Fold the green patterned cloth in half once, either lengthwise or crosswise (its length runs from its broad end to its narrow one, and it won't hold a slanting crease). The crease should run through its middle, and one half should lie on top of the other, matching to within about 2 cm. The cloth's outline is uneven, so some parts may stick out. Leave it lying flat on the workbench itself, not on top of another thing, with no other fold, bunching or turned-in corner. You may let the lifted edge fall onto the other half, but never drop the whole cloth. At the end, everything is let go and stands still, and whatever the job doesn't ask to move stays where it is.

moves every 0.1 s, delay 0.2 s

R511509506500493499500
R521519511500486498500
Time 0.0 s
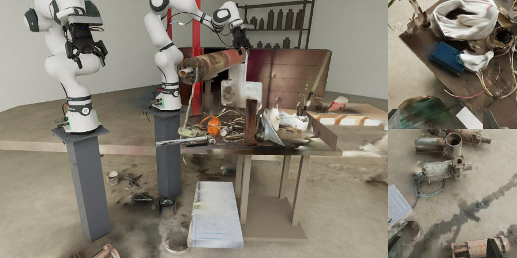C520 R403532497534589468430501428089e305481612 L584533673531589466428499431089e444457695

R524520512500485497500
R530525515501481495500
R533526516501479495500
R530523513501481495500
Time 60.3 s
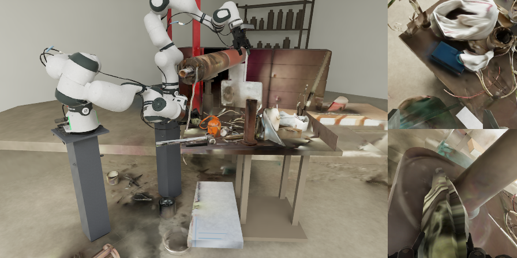C520 R502616599547546575579441486044e386541496 L584533673531589466428499431089e444457695

hold
hold
hold
hold
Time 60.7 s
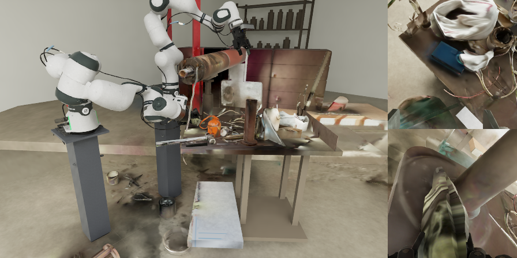C520 R502616599547547575579441487044e386540496 L584533673531589466428499431089e444457695

R503500496500501498500
R506500494500501496500
R506500493500501495500
R507501492500501493500
R508502491500501491500
R507502492500501491500
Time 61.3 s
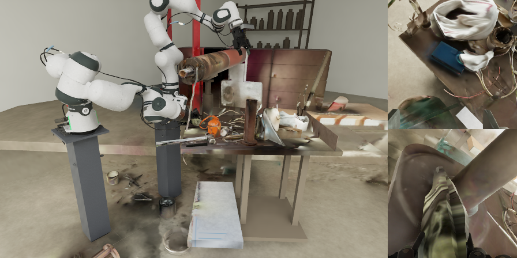C520 R503616598549547574578439487044e386540496 L584533673531589466428499431089e444457695

R506504493501502490500
R505505494501502489500
R504504496502502491500
R503502497502501493500
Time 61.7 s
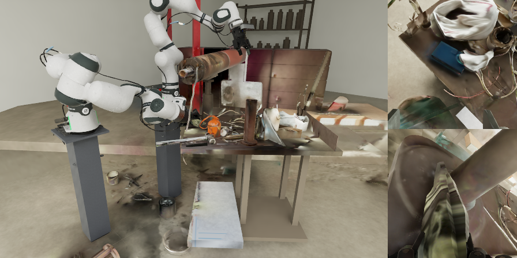C520 R504617596552546572575434488044e385541496 L584533673531589466428499431089e444457695

R503500498503500495500
R504499498503500496500
R504499499502500496500
R504499499502500496500e493515499
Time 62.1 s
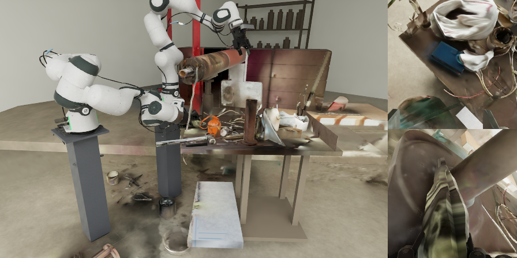C520 R504619595555544571572432487044e384544496 L584533673531589466428499431089e444457695

R503499499502500497500
R503499500503500498500
R503498501
R502498502
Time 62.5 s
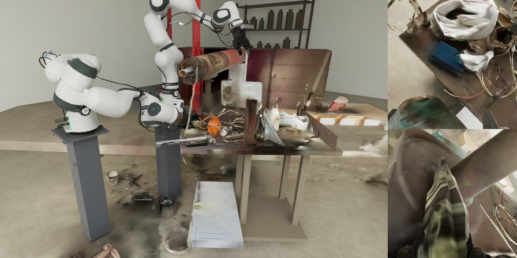C520 R504619594556542571569429487044e383546496 L584533673531589466428499431089e444457695

R500499503
R499500502
R498500501
hold
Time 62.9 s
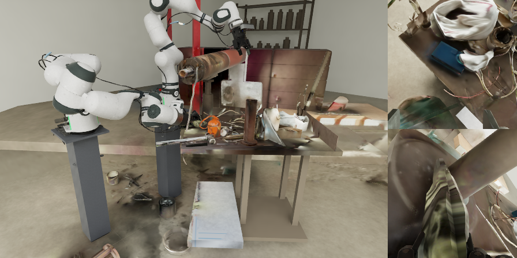C520 R505618595557540572568429485044e382549496 L584533673531589466428499431089e444457695

R498501500
R498501499
R498501499
R499501499
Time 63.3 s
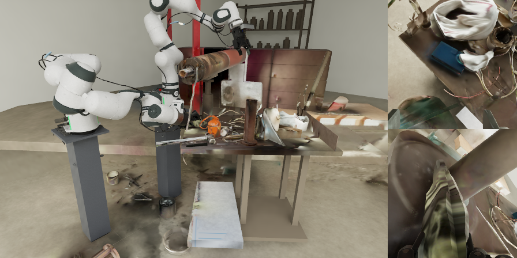C520 R505618595557540572569429485044e382549496 L584533673531589466428499431089e444457695

hold
hold
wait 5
R499501501
R499501502
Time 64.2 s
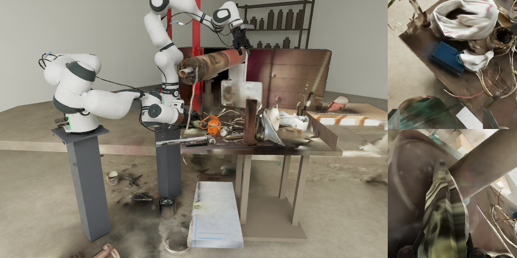C520 R505618594556540572569429486044e382548496 L584533673531589466428499431089e444457695

R496499504500500504519
R493496507501499508519
R490495507501498510517
R488494506500498511507
R487493504500498510500
